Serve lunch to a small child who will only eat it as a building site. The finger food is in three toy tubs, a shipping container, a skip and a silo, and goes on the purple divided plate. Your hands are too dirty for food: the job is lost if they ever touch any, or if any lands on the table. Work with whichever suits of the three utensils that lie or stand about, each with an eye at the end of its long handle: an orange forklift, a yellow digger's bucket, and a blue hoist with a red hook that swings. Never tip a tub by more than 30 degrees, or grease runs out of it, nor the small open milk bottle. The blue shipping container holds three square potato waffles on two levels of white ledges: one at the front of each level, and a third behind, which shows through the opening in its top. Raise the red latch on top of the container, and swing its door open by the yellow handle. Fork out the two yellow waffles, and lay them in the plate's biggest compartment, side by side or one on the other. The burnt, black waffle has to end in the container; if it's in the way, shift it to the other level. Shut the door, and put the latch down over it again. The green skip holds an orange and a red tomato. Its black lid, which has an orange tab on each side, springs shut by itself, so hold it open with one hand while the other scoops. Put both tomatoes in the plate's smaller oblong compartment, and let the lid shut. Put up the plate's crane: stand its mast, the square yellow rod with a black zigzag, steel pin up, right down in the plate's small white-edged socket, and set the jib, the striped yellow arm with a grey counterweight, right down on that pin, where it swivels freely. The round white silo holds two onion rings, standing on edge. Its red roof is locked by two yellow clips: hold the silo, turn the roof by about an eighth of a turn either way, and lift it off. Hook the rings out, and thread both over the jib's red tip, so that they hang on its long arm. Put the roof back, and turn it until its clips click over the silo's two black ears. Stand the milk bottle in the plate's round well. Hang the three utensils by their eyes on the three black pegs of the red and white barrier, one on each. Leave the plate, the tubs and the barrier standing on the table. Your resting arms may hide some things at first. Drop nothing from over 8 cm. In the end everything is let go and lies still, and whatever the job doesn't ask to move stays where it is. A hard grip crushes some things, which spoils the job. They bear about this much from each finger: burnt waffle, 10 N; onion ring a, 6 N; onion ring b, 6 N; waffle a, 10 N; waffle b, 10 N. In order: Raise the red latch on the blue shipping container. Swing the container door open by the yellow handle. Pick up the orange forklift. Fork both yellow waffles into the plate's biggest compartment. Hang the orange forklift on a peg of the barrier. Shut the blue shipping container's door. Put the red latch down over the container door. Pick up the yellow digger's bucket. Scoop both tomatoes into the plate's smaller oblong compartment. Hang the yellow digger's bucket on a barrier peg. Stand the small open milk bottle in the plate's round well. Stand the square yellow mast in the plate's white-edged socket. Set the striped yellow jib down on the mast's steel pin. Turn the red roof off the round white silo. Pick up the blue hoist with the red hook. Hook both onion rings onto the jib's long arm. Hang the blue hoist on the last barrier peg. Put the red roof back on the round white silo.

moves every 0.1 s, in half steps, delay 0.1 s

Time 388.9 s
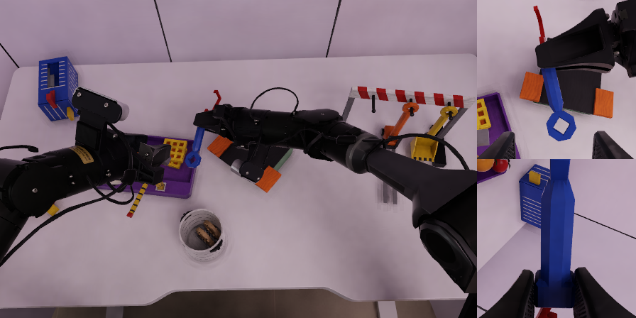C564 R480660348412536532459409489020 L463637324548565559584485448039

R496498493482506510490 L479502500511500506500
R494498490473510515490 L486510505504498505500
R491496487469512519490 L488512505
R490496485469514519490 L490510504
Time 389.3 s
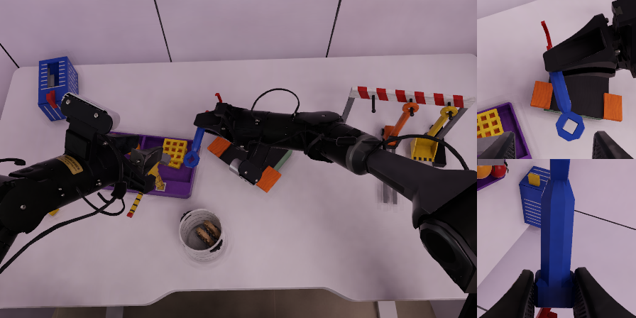C564 R480661347412534532464407502020 L461636324548563561584489446039

R490494485470512521490 L490510504
R488492484473510518490 L490510504
R490492485475510517490 L490510504
R490492485476510515490 L488510505
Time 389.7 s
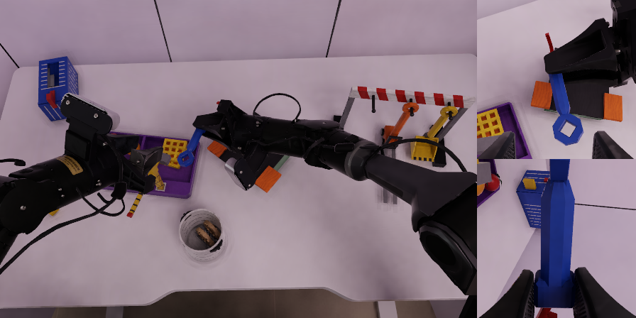C564 R479661345411531534474405519020 L461636324548563561584489446039

R491492487476508515490 L490510506
R489492488478508514490 L491510505
R489492488479508516490 L491510505
R491492487481508514490 L491510505
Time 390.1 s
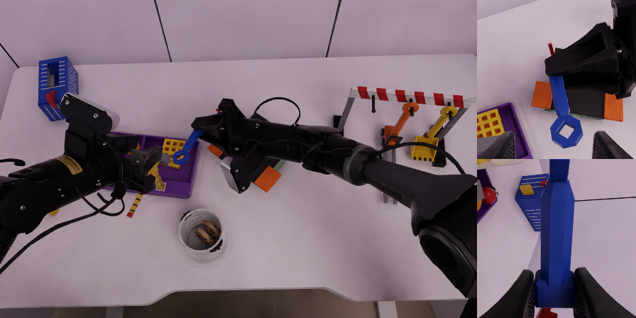C564 R478661344411529535482407532020 L461636324548563562584489447039

R491492487481508514490 L490510504
R491492487479506513490 L490510504
R491492487479506513490 L491510505
R491492487478506514490 L491510505
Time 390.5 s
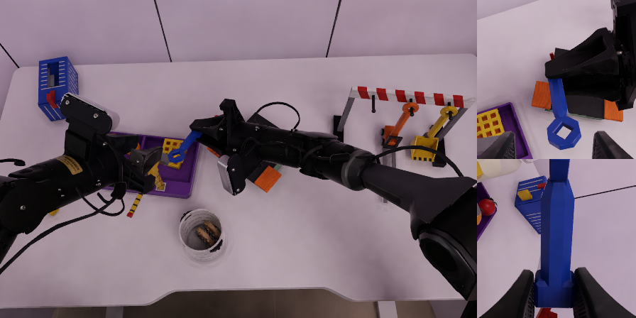C564 R477661342411527536491411545020 L461636324548563562584489447039

R490492485479508516490 L490510504
R490492485479508516490 L488510505
R491492487481506514490 L488510505
R491492487481506514490 L490510504
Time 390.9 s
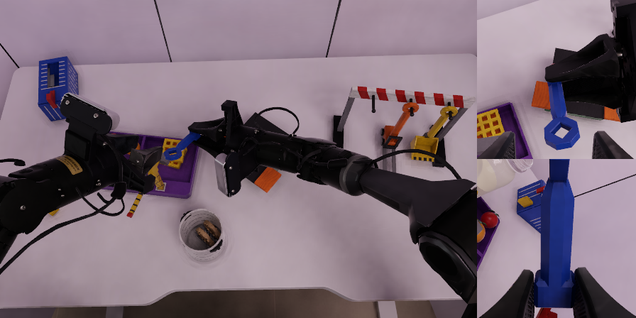C564 R476662340411525538499416554020 L461636324548563562584489447039

R491492487481506514490 L491510505
R491492487481506514490 L491510505
R491492487481506514490 L490510504
R491490487481508514490 L493510504
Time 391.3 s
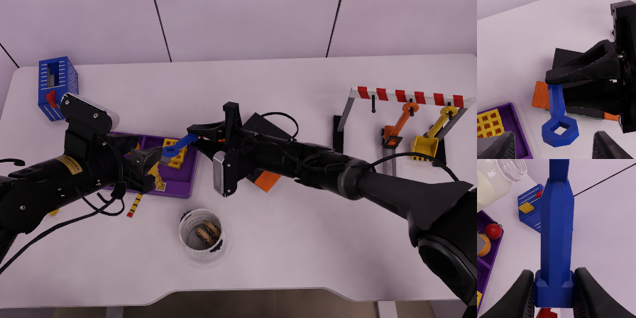C564 R475662339411523539508423564020 L461636324548563562584489447039

R490490485479508516490 L493510504
R490490485479506516490 L490510504
R491492487481506514490 L488510505
R491492487481506514490 L490510504
